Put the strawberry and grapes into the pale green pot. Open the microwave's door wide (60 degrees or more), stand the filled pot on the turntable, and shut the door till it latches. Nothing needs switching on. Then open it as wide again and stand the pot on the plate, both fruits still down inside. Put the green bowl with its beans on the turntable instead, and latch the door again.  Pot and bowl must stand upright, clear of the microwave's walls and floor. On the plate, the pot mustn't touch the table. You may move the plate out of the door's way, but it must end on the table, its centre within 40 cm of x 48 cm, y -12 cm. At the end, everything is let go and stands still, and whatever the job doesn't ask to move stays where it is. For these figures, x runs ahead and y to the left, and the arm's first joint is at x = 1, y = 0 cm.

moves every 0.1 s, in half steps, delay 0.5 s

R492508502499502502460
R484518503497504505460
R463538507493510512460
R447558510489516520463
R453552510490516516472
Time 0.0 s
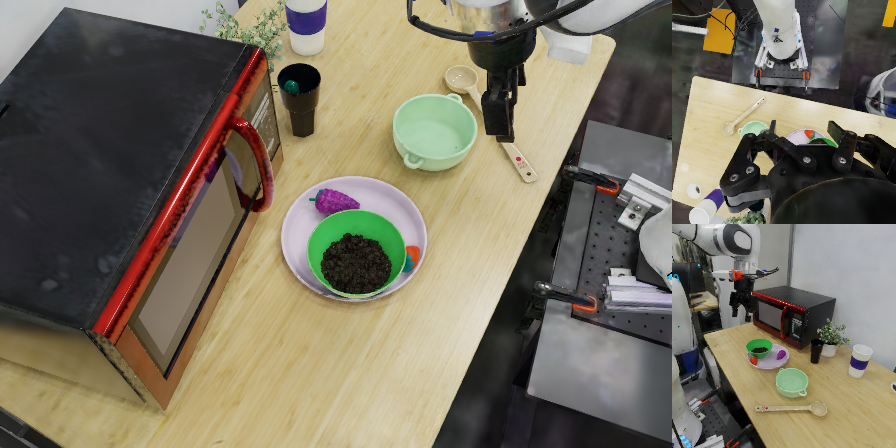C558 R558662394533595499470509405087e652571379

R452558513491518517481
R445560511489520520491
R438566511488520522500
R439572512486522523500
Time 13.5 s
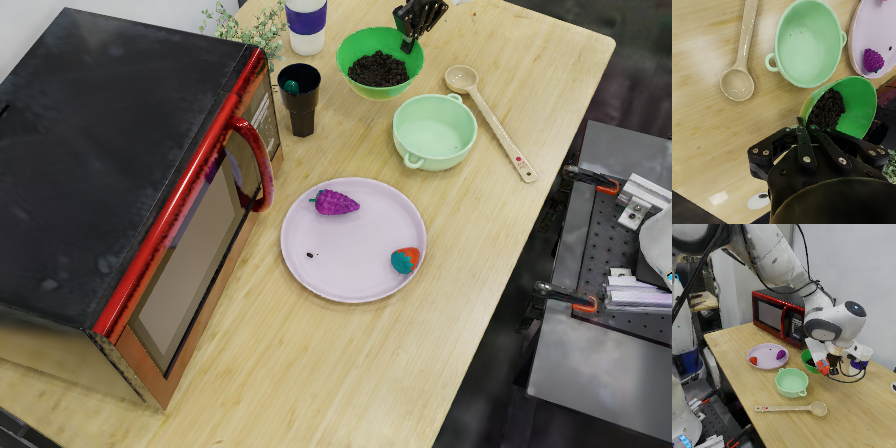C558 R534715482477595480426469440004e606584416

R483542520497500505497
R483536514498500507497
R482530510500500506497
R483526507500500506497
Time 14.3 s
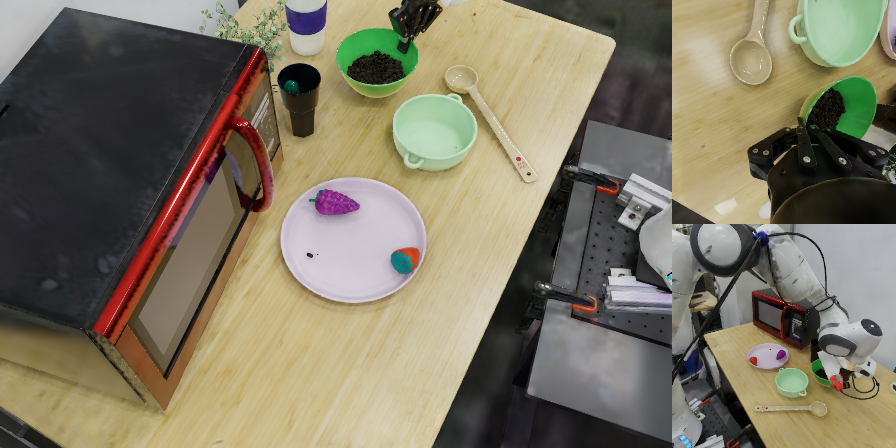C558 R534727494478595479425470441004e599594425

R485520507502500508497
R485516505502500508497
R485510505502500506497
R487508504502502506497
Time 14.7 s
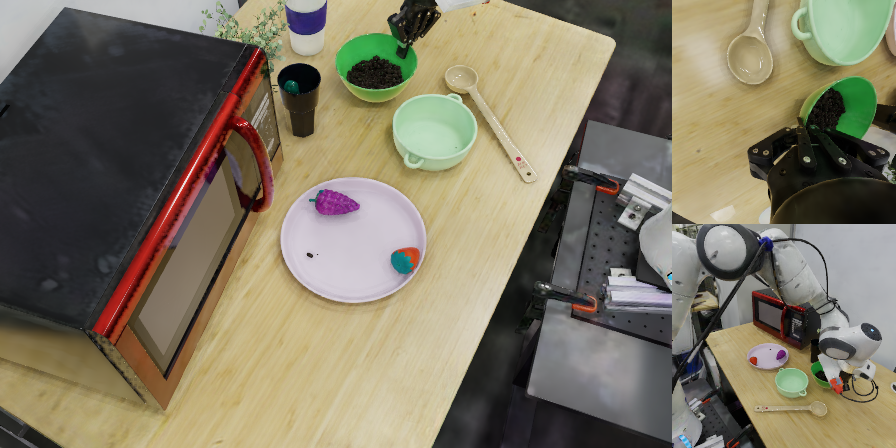C558 R534730494478595479425469442004e598596426

R487508504502502506497
R489508504500502506497
R489508504500502506497
R490508503
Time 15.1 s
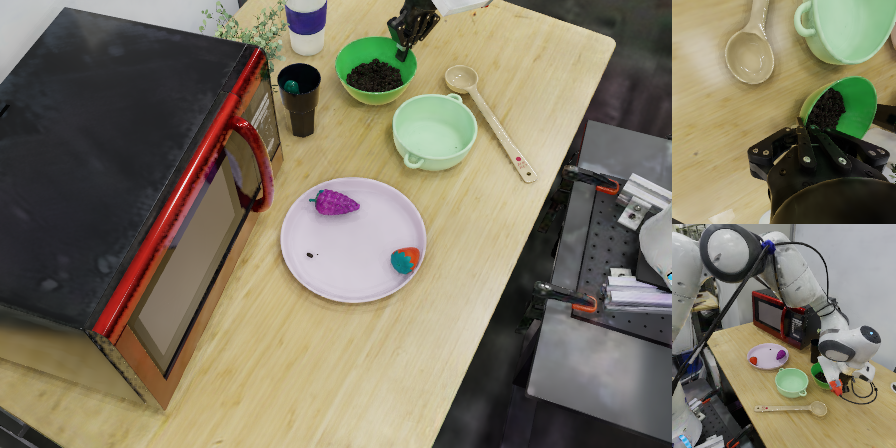C558 R534732494477595479425469441004e597597427

R495506504
R496504501
R498504501
R498504501
hold
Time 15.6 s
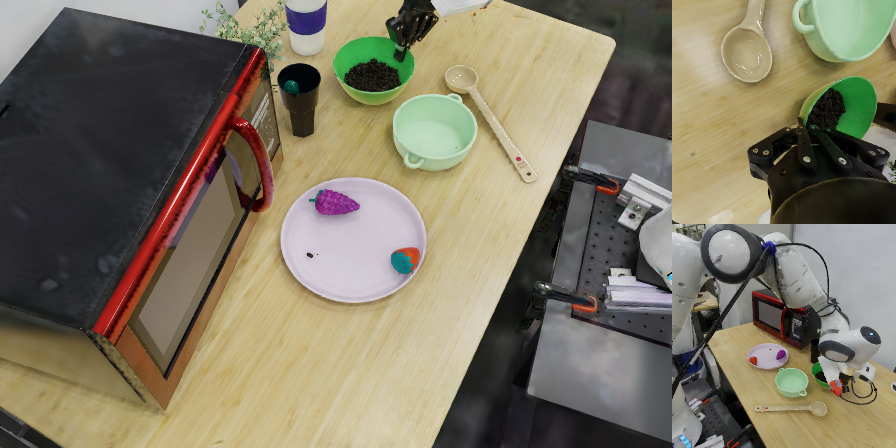C558 R532732494475595479425468442004e597597428

hold
hold
hold
hold
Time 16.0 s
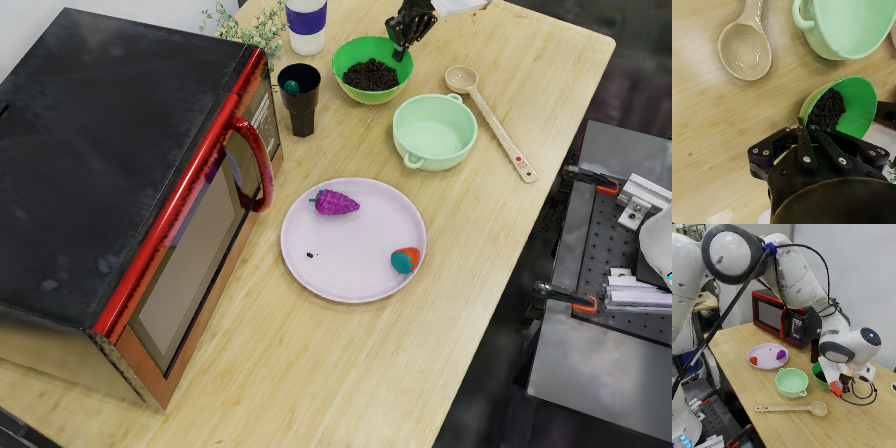C558 R532733495474594479425467442004e597598428

R502502499502500499531
R502502499502500499531
R502500499500500500528
R502494499500500500519
R505476503500500500511
R506462506
R513434509
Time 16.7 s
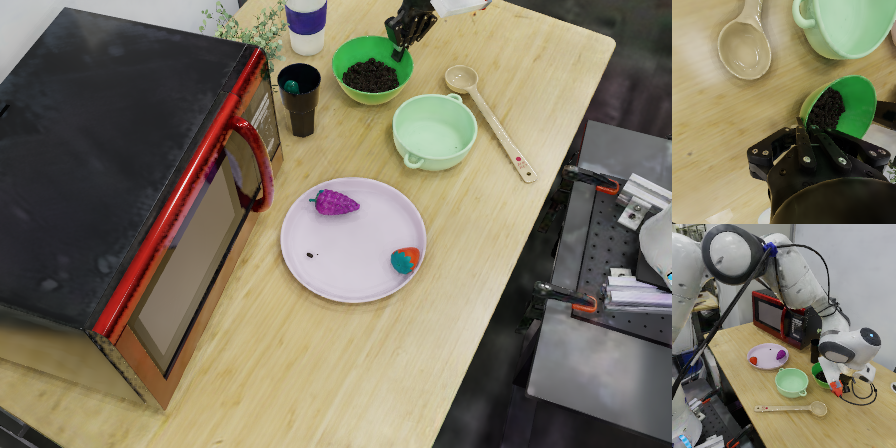C558 R532733495474595480425467442014e597598428

R523408508500498500500
R519394481503492497532
R513388454504488493532
R503410420505486490529
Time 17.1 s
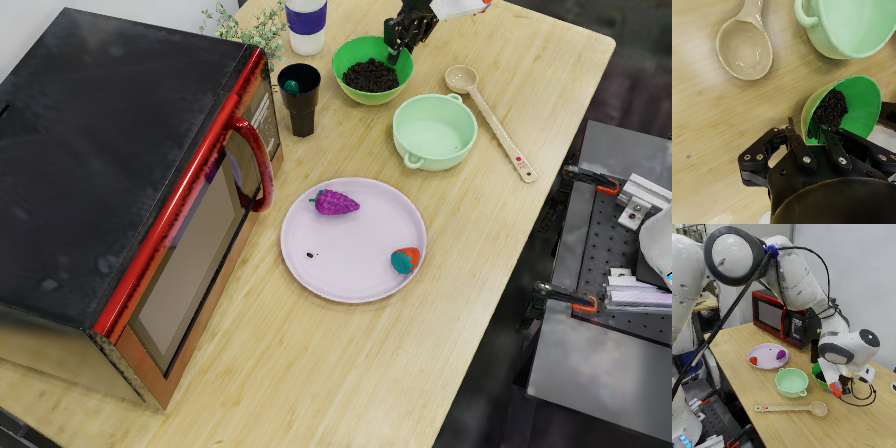C558 R532734495475595480425468442034e597598428

R494434393507484488520
R491454381509484487512
R500468406509488487500
R502474411511490488500
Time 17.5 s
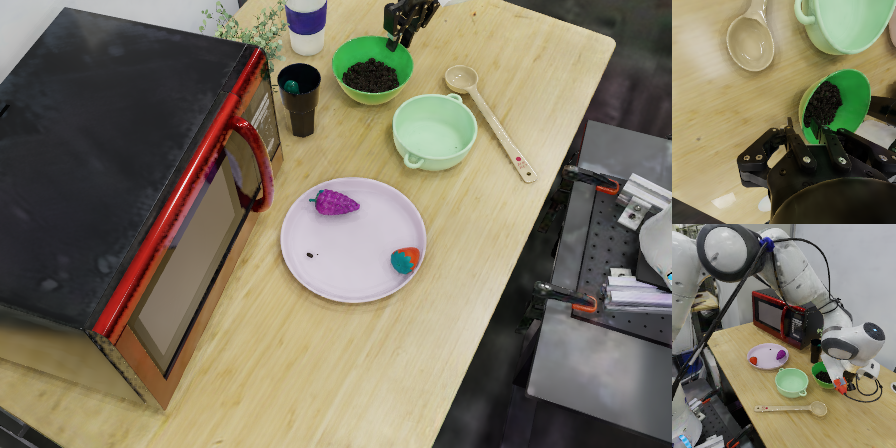C558 R531724498474595482428469438045e599594426

R501474416513488488500
R497474409514486490500
R500472418512490490500
R497472415512490490500
